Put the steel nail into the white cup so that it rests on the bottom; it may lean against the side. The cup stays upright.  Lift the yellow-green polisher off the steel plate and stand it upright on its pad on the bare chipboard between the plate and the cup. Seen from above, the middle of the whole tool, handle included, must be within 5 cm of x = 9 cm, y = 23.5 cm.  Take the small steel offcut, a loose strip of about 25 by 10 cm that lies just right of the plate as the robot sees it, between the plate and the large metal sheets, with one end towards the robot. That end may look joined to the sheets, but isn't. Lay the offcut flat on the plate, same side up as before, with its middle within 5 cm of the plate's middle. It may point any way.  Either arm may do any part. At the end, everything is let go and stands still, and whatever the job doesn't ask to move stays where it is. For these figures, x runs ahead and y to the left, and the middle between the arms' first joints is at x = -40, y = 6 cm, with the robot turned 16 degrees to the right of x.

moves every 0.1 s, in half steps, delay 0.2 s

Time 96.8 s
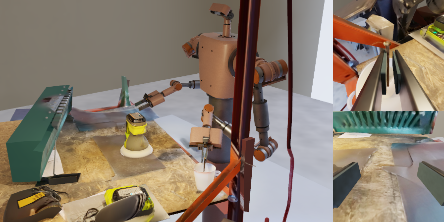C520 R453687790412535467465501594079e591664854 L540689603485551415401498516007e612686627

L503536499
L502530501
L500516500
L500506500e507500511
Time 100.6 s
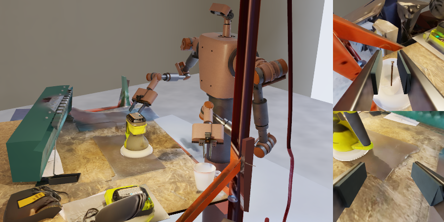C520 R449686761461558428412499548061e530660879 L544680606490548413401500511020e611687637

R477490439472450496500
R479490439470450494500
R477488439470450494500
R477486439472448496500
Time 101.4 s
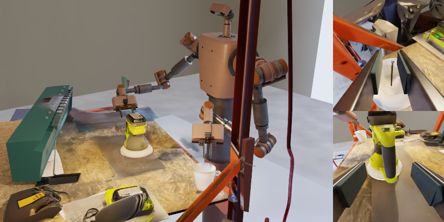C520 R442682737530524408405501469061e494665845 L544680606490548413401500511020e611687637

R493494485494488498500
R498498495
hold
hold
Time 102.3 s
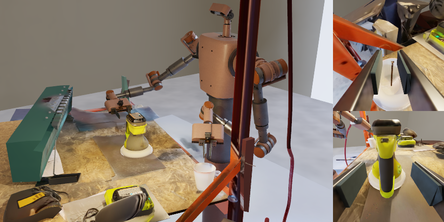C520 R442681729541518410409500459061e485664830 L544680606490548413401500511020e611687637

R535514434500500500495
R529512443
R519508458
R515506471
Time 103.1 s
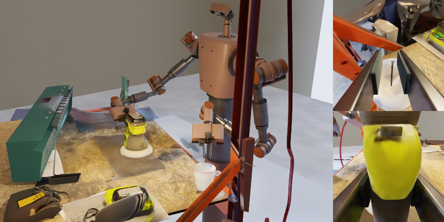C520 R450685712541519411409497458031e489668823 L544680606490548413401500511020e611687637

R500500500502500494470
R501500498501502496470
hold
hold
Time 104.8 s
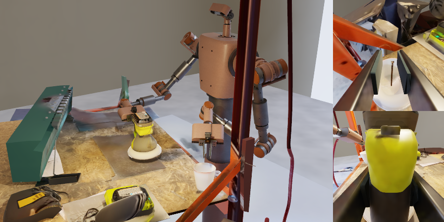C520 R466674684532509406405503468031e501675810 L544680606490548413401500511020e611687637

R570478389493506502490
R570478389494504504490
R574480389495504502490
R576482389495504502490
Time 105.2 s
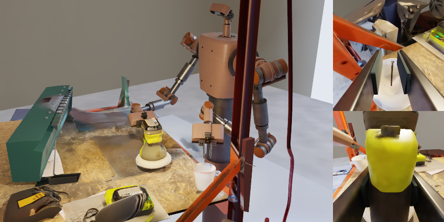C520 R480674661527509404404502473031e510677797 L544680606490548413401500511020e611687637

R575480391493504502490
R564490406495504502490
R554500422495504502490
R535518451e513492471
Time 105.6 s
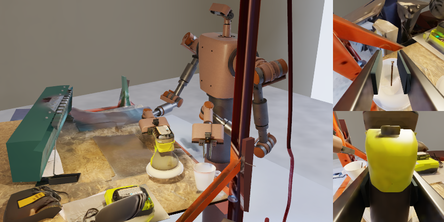C520 R494674639523508403403502477031e517676784 L544680606490548413401500511020e611687637

R521532471e502494484
R509528488499498502490
R502518494503500503490
R501508496503500503490
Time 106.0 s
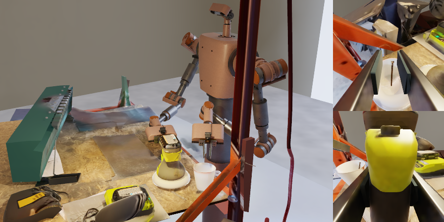C520 R499683632522509403402502478031e520675778 L544680606490548413401500511020e611687637

R503512499505498504490
R501516498505498504490e474496508
R500522500507500505490e473496509
R502516501505500504490
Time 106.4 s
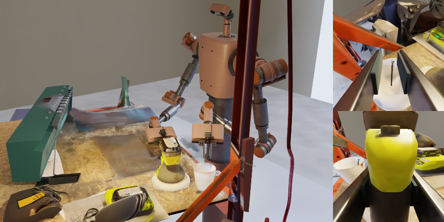C520 R499683632522511403403501478031e519674778 L544680606490548413401500511020e611687637

R500506500
hold
hold
R500502500499500502538
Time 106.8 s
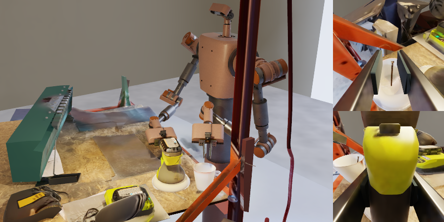C520 R499685632522513403403500478031e516674779 L544680606490548413401500511020e611687637

R500502500499500502538
R500500500499500502528
hold
hold
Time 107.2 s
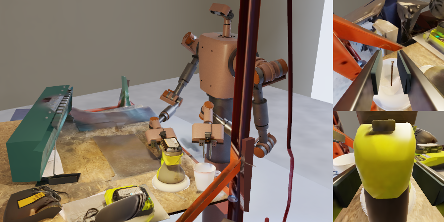C520 R499686632522514403402502478068e516674779 L544680606490548413401500511020e611687637

hold
hold
hold
hold
hold
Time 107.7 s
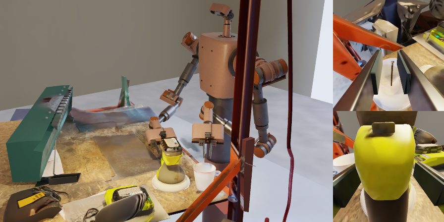C520 R499686632522514403402501478068e516674779 L544680606490548413401500511020e611687637

hold
R494496530
R487492559
R472492594504502501500
R464494619508506501500
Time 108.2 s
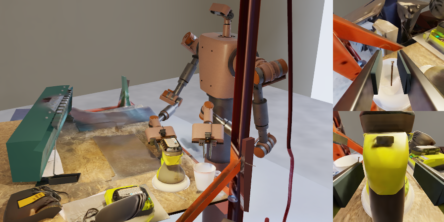C520 R498683637522513403402501478068e514676786 L544680606490548413401500511020e611687637

R451504623522520499500
R467510575519518500500
R463510572521520506500
R473510552518516496500
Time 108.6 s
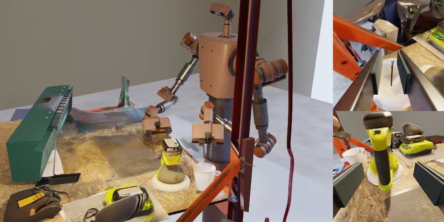C520 R490684658513523404401504488068e509679806 L544680606490548413401500511020e611687637

R459510572524520504500
R446516604536532494500
R433516620540536500506
R433516620541538498506
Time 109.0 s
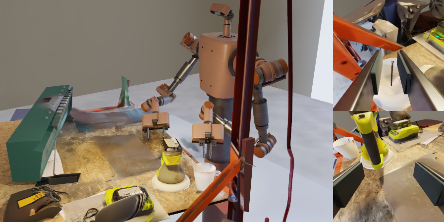C520 R481687674497543410401511509068e507678816 L544680606490548413401500511020e611687637

R436514619541538498500
R436514619540536495500
R436514619541536493500
R436514619541538493500
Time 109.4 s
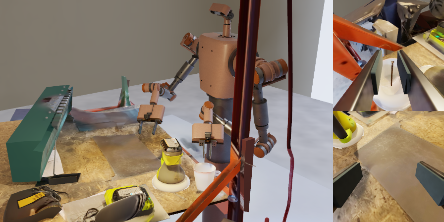C520 R469693700477570432408509539074e506677821 L544680606490548413401500511020e611687637

R436514617535536485500
R436514617530536477500
R436514617525538471500
R438514618521538465500
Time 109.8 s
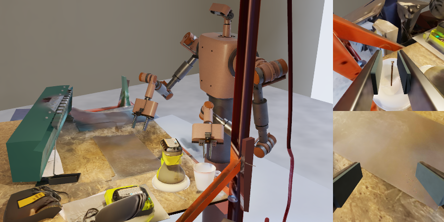C520 R456696726472588461423504564074e499674821 L544680606490548413401500511020e611687637

R438516620520540463500e468478501
R438516620522540463500e466476500
R440516619521540465500
R438516618521540465500
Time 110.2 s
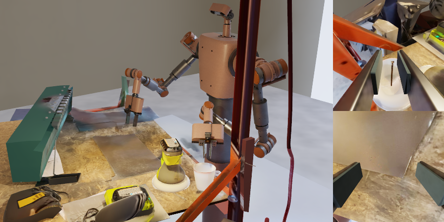C520 R444700751489598482447510584074e492669822 L544680606490548413401500511020e611687637

R440514619522538463500
R440514619520540463500
R439524610519538466500
R439534599517532470500
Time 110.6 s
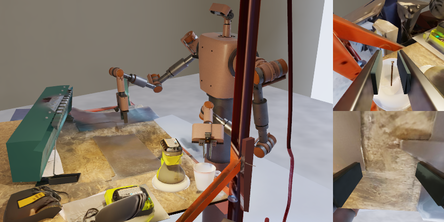C520 R431704775513599497475506597074e482661823 L544680606490548413401500511020e611687637

R452538568511518483500
R463538538504506495500
R481522517
R497506508
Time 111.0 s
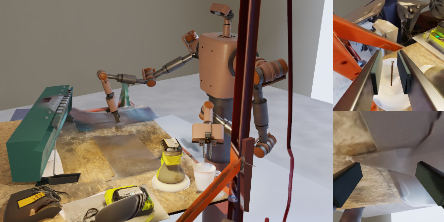C520 R421711790526596502490500599074e474654824 L544680606490548413401500511020e611687637

hold
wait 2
R503514503
R506528506
R501526504
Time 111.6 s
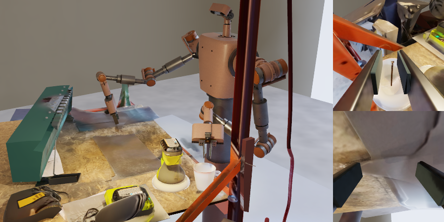C520 R420712791526597503490500600074e474653824 L544680606490548413401500511020e611687637

R496524505
R489518500
R486512497
R491504497500500500460
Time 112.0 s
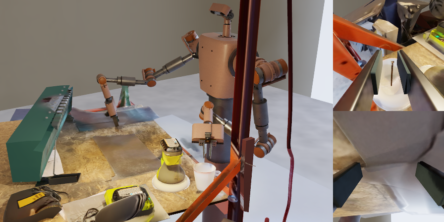C520 R420718792527596503490500600074e474654824 L544680606490548413401500511020e611687637

R496502499500498500460
R500502500500500500460
R499500502500500500460
R500500500500500500460
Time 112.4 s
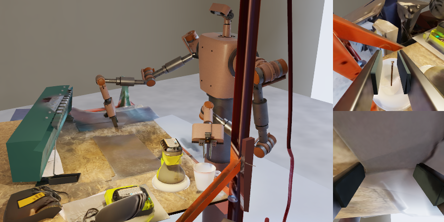C520 R418718792527596503490500599067e473653823 L544680606490548413401500511020e611687637

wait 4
R500470500
R501440498
R523444455499484502490
R545460412499470502490
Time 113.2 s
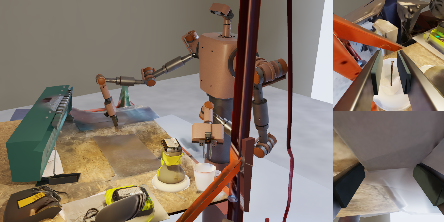C520 R419713792527596503490500599067e473653821 L544680606490548413401500511020e611687637

R560482388498462499490
R563496384500460500490
R564500381500460500490
R564500381500460500490e523514413
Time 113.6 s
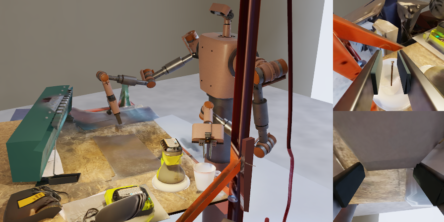C520 R429707771525597509466500594067e475654812 L544680606490548413401500511020e611687637

R566500381500462500490e526510410
R568500378500462500490
R566500381500460500490
R564498381500460500490
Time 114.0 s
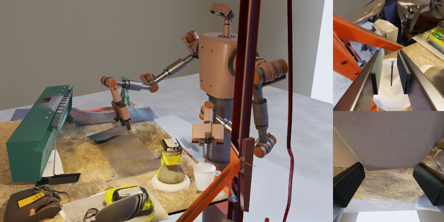C520 R443708747521596516440500580066e479656795 L544680606490548413401500511020e611687637

R558508393500464500490
R550520408500468500490
R530536447500484500490
R512544479
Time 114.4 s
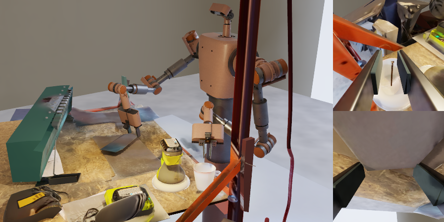C520 R455710725517596520421501562066e484654780 L544680606490548413401500511020e611687637

R503538497
R503528499
R502514501
hold
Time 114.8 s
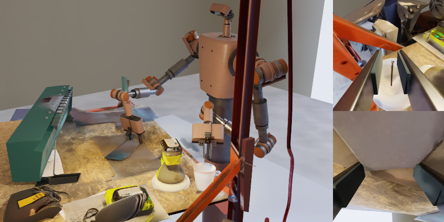C520 R457717722516596521420500561066e486654777 L544680606490548413401500511020e611687637

hold
hold
R499500497500498500514
R500500500500498500513
R500500500500500500509
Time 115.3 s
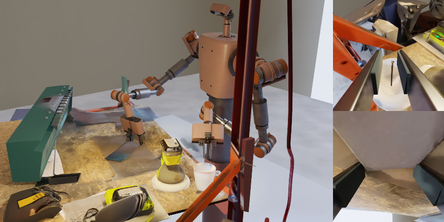C520 R457717722516596521420500560069e486654776 L544680606490548413401500511020e611687637

hold
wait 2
R508470513
R516442525
R515436524
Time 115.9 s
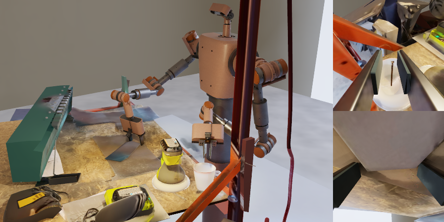C520 R457716723516596521420500560078e486655777 L544680606490548413401500511020e611687637

R512438521
R507466511
R501492503
hold
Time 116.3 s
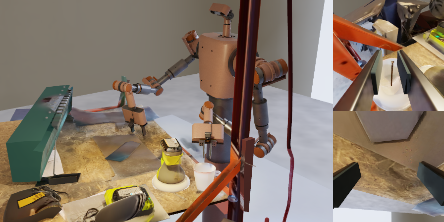C520 R460703727516597521420500560078e485655780 L544680606490548413401500511020e611687637

hold
hold
hold
hold
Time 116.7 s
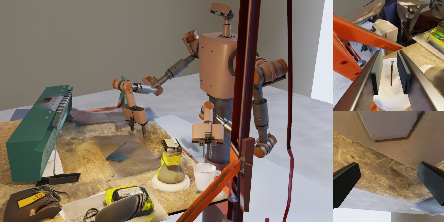C520 R460704727516597521420500560078e485655781 L544680606490548413401500511020e611687637

hold
hold
hold
hold
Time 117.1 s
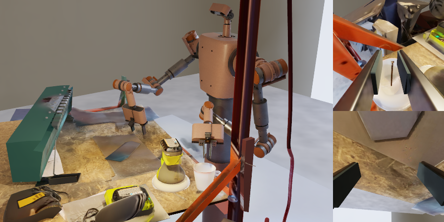C520 R460704727516597521420500560078e485655781 L544680606490548413401500511020e611687637

hold
hold
hold
hold
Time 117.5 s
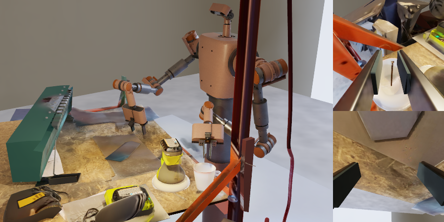C520 R460704727516597521420500560078e485655781 L544680606490548413401500511020e611687637

done
